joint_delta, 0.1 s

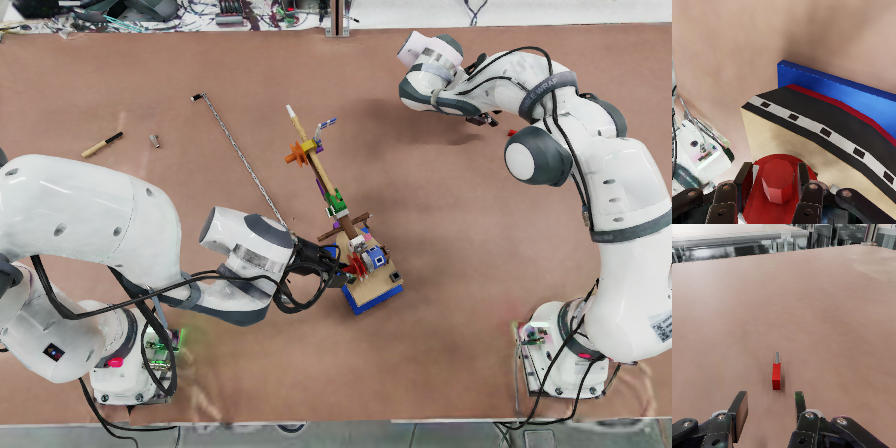R joints 22 65 5 -58 -42 75 145, 597 -446 57, -31 -81 -51, -94 35 1, 40. L joints -37 8 -39 -141 -132 164 -74, 123 -3 143, -11 -72 -68, 75 39 -54, 38. Camera -85 18 1042, 34 0 -94, -1 -100 -1

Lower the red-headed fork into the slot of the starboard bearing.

R500500500500500500500499 L502507500506502501502499
